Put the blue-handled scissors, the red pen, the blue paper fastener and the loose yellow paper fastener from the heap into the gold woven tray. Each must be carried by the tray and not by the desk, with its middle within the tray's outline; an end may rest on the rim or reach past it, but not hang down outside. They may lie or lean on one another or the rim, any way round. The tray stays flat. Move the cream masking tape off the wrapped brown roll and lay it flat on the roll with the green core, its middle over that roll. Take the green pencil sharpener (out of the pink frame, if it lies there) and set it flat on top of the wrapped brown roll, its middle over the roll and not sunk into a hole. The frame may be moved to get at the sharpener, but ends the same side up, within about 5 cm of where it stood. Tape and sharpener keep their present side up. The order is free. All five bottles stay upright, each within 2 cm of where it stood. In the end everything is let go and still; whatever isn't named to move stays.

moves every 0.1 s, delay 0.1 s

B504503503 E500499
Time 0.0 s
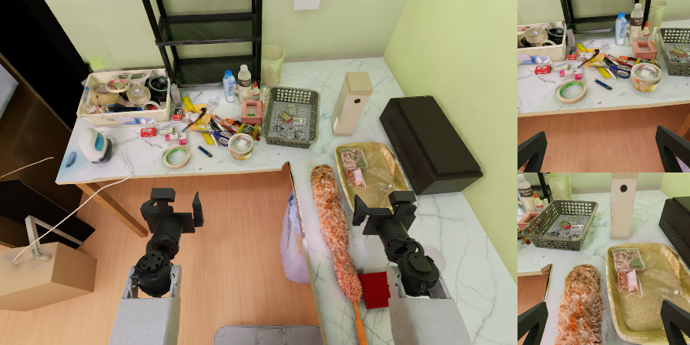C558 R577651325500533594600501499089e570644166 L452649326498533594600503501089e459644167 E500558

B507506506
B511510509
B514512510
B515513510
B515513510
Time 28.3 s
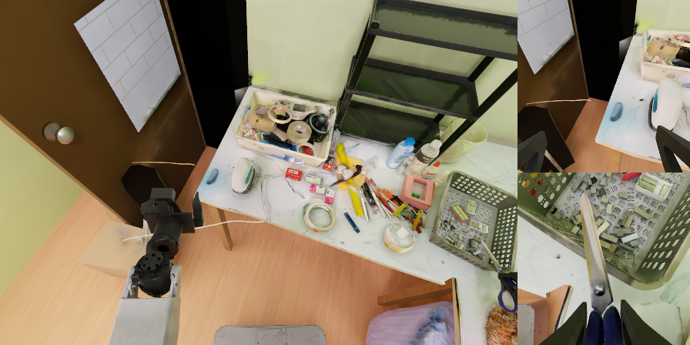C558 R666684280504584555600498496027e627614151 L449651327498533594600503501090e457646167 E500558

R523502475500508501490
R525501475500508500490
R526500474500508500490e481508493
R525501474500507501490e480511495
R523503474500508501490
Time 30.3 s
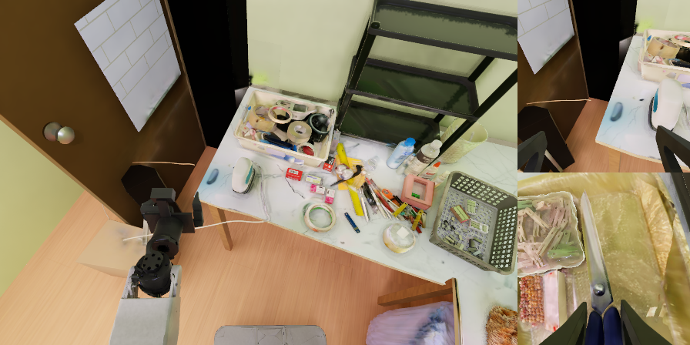C558 R715695230531584544583499445027e609626149 L449651327498533594600503501090e456646167 E500558

R509516495e497512514
R503515504
R502513503501501501490
R502511500
R502509501
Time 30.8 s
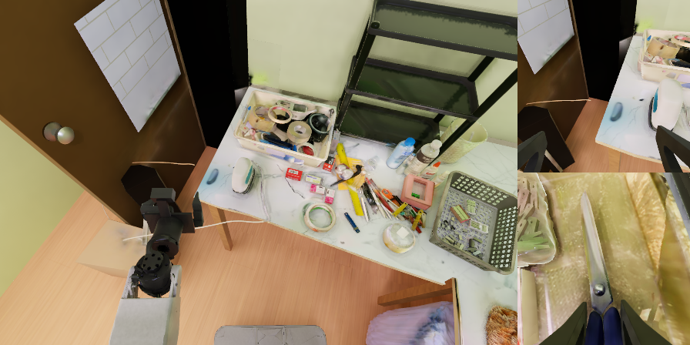C558 R718704227532584544581500442027e608630154 L449651327498533594600503501090e456646167 E500558

R502507501
R501506502
R502505502
R503506502
R502504503e499505507
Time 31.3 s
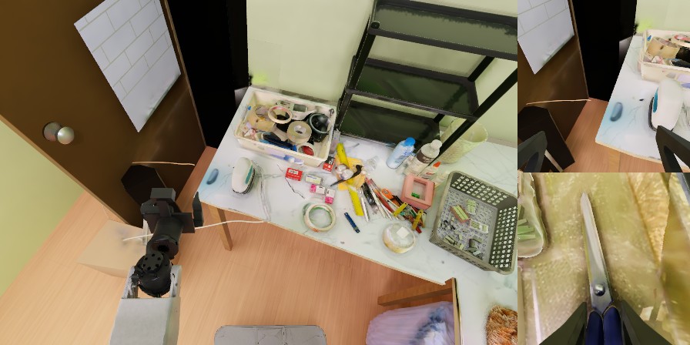C558 R718708226532584543581500441027e608631156 L449651327498533594600503501090e456646167 E500558

R502500503e498504506
R500499505
R501498503
R501498501
hold
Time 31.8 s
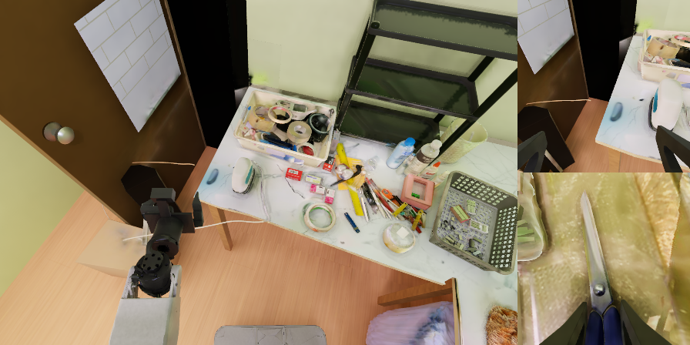C558 R718709228531584543582499442027e608632158 L449651327498533594600503501090e456646167 E500558

hold
hold
hold
R500499501500500500514
R500500500500500500511
R500500500500500500510
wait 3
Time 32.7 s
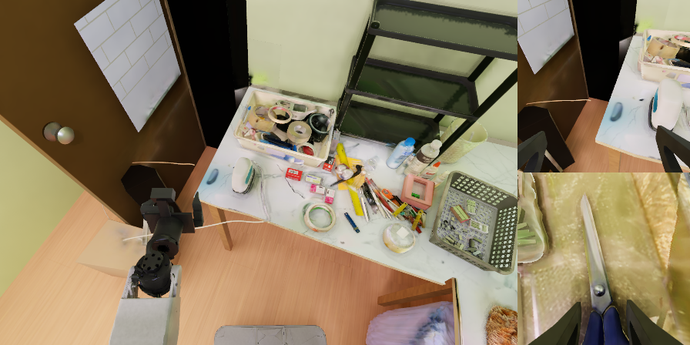C558 R718709228532584544582499442036e608632157 L449651327498533594600503501090e456646167 E500558

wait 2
R499487500
R499473500
R492468506501498499500
R485473508500497499500
R475484514500495500500
R470491517500494501500
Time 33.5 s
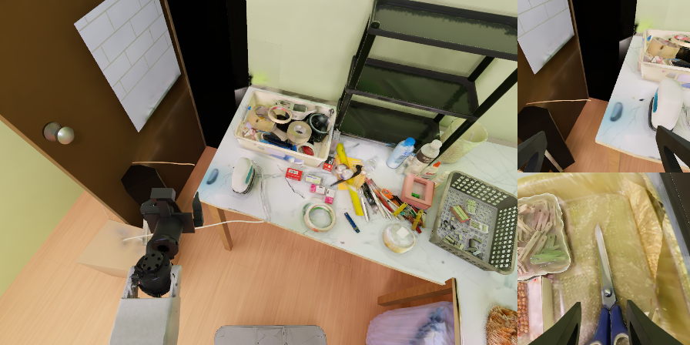C558 R716695231532583546583498444036e606630153 L449651327498533594600503501090e456646167 E500558

R468495518500494501500
R470494518500494500500
R470494518499494500500
R470494517499494500500e487504498
R471493518500494500500e487505499
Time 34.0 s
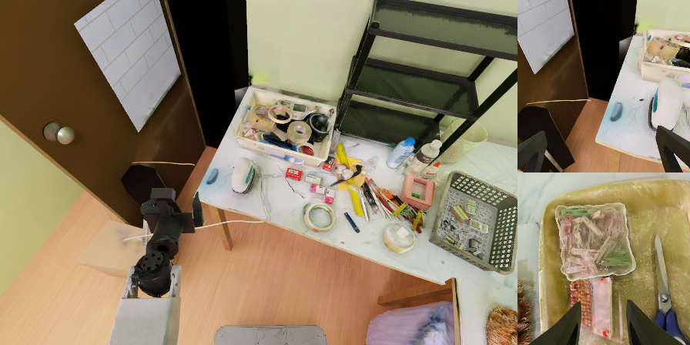C558 R702692241526583549589499454036e602630150 L449651327498533594600503501090e456646167 E500558

R470494519501494501500
R469496521500494500500
R470496521500494500500
R471498520500494500500
R471500518500494500500
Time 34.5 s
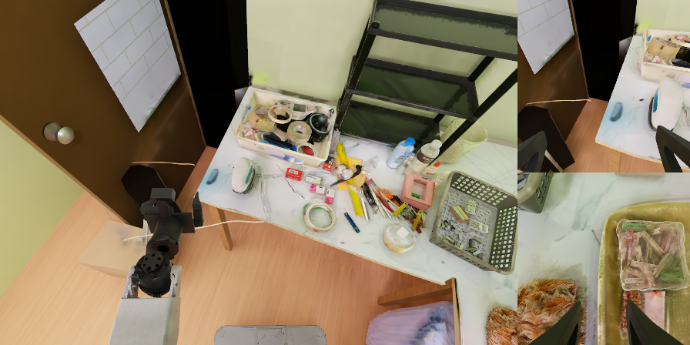C558 R686688253520583552593499464036e597631149 L449651327498533594600503501090e456646167 E500558

R470501518500494500500
R471501518500494500500e491505503
R471501519500494500500e491506504
R470501519500494500500
R469500522501493500500
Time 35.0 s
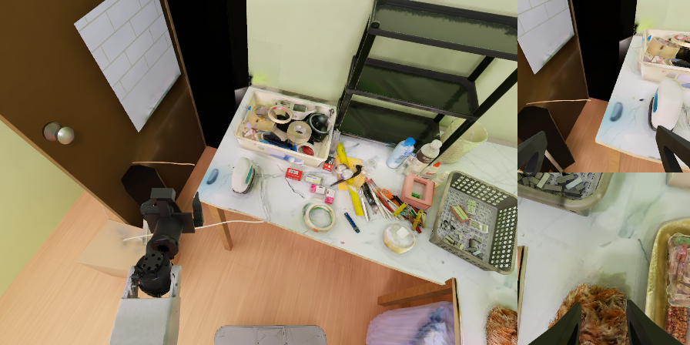C558 R673689260516583553597499474036e594632149 L449651327498533594600503501090e456646167 E500558

R471499521500494500500
R472499521500494500500
R471499522500494500500
R472499522501494500500
R473499521501494499500
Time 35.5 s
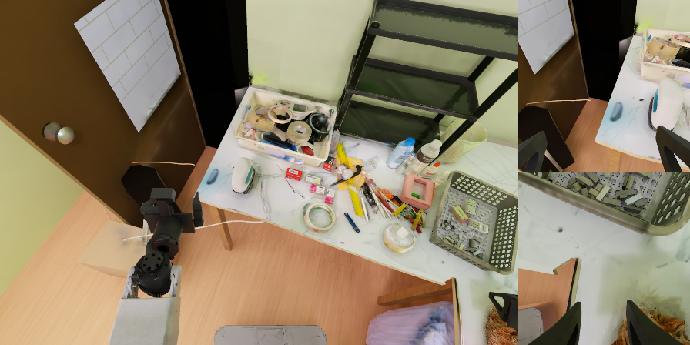C558 R657690271509583555599500485036e593633151 L449651327498533594600503501090e456646167 E500558

R472499522501493499500
R471500522500493500500
R472501522500494500500e498507511
R473500522500494499500e498508511
R472500523501494500500
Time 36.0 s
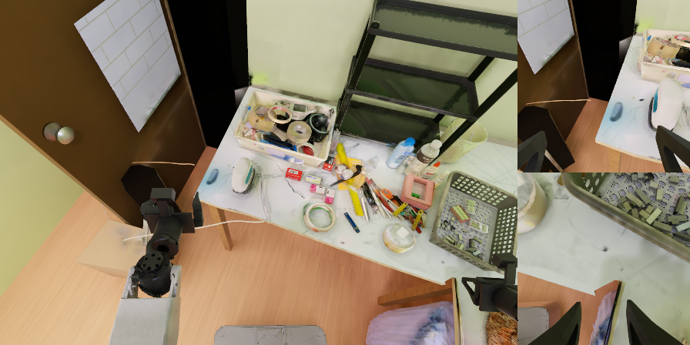C558 R643690282503583556600499497036e593636154 L449651327498533594600503501090e456646167 E500558

R470501522501493501500
R473501521500494500500
R473500522500494499500
R472500523501494499500
R472500523501493500500
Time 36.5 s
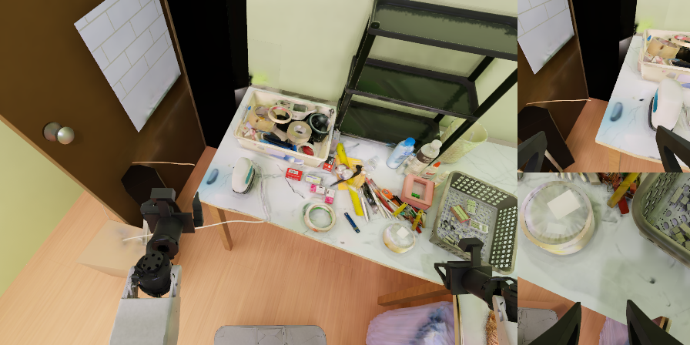C558 R627692292496583556600500508036e594638159 L449651327498533594600503501090e457646167 E500558

R473500522501494500500
R474500522501494499500
R472501522500494500500
R472502522500494500500
R475501523501494499500
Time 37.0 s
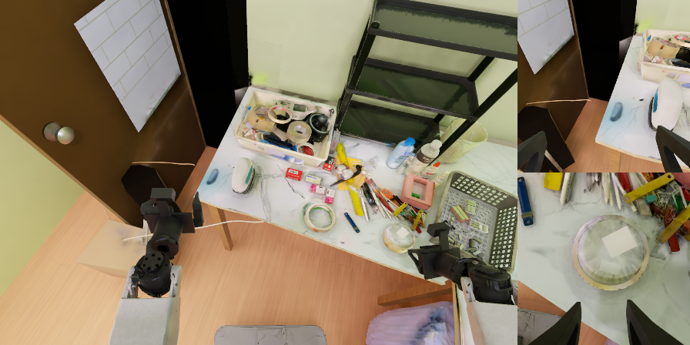C558 R613693301490582556598500518036e595641165 L449651327498533594600503501090e457646167 E500558

R474501522501494499500
R473502522500493500500
R474502522500494500500
R475501523500494499500
R473501522501494500500
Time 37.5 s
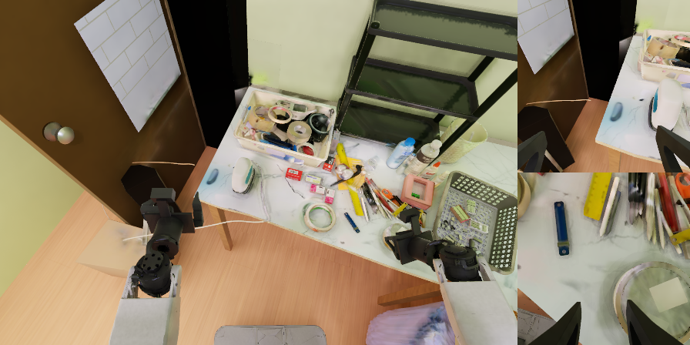C558 R598694313483582555595500530036e597645175 L449651327498533594600503501090e457646167 E500558

R472505522501494500500
R476508521500494499500
R479508518500495500500
R486508515501497500500
R491510511501498500500
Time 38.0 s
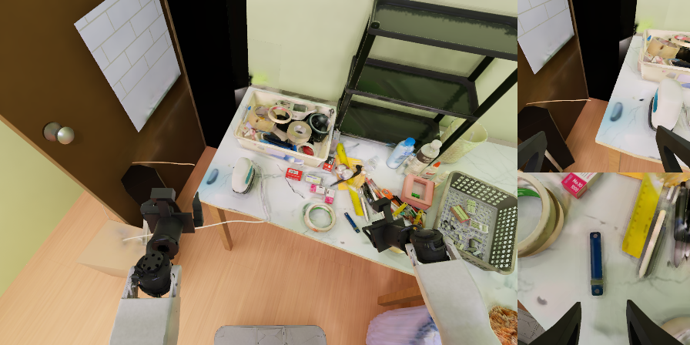C558 R585697321477582553592500539036e597647184 L449651327498533594600503501090e457646167 E500558

R493511508
R495509507500499499500
R492506506
R494505506500499500500
R496505505
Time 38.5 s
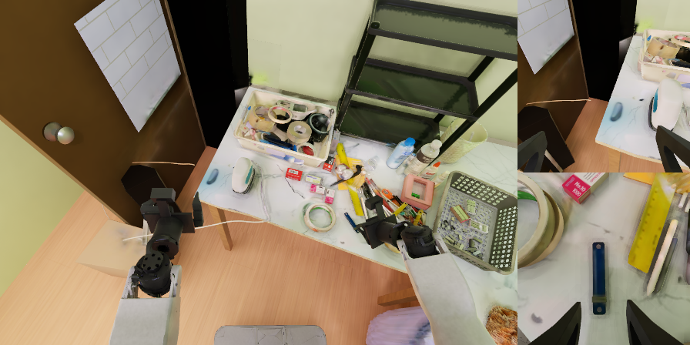C558 R584701324477582553592500540036e596648187 L449651327498533594600503501090e457646167 E500558

R495506505500499500500e492504505
R494506505e490504505
R494504503
R498501502
hold
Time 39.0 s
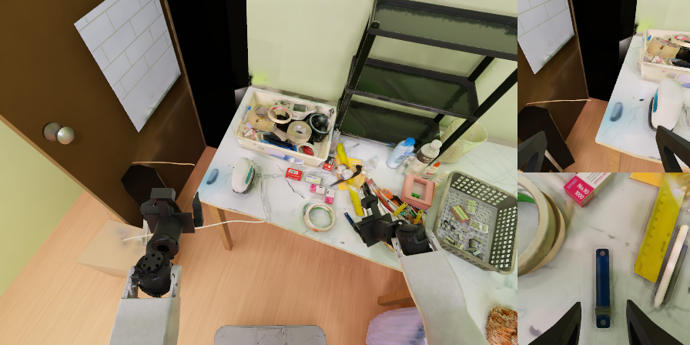C558 R582703326477582552591500541036e593650189 L449651327498533594600503501090e457646167 E500558

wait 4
R498507502500499500500
R497511504
R497512505
R498509505
R499508504
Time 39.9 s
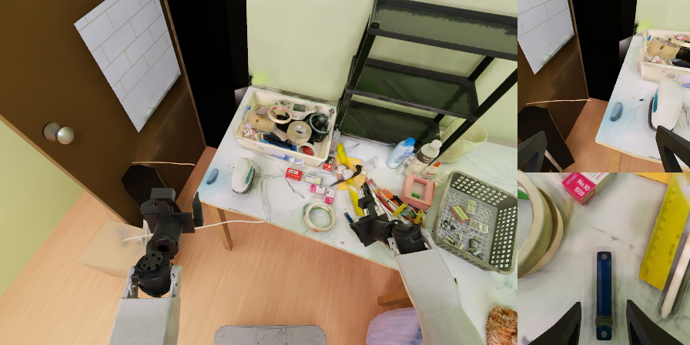C558 R581707327476582552591500542036e593650191 L449651327498533594600503501090e457646167 E500558

R498507503
R498507502500499500500
R498507503
R499505503e492502503
R500503502e492502501
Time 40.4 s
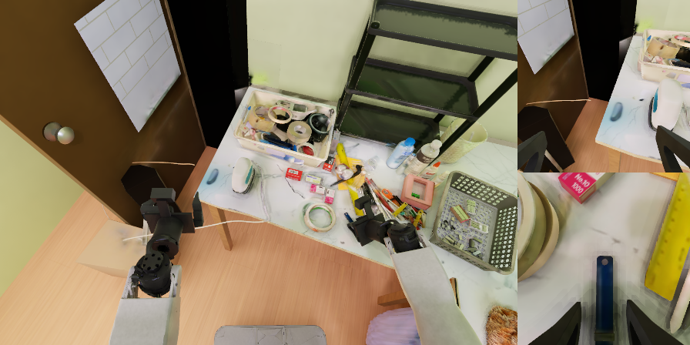C558 R580711328476582552590500543036e592650192 L449651327498533594600503501090e457646167 E500558

R497502500
hold
hold
hold
R501501499500500500465
R500501500500500500465
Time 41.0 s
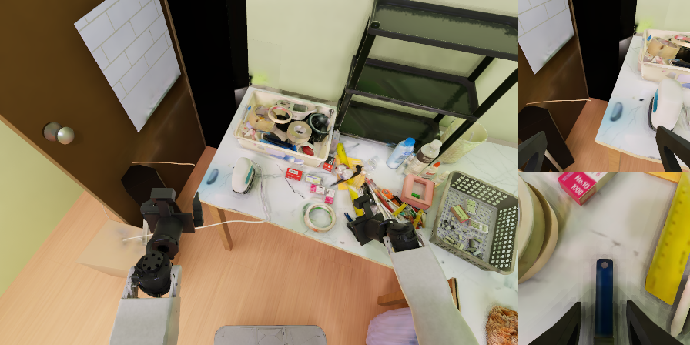C558 R580711329475582552590500543029e591651193 L449651327498533594600503501090e457646167 E500558

R501500500500500499479
R501500500500500499489
R502501500500501500489
R501500500500501500489
hold
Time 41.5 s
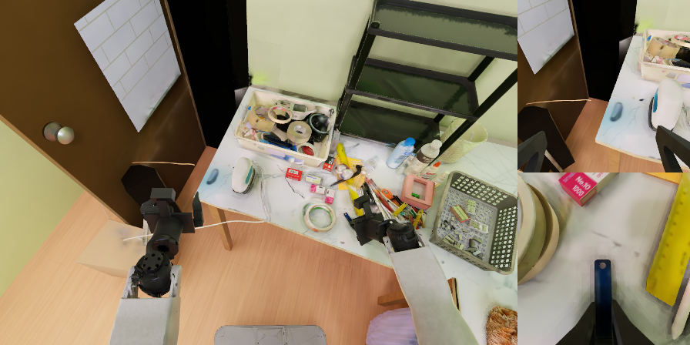C558 R580711329475582552590500543013e591651193 L449651327498533594600503501090e457646167 E500558

hold
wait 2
R501486499
R503472499
R511466498
R522469496
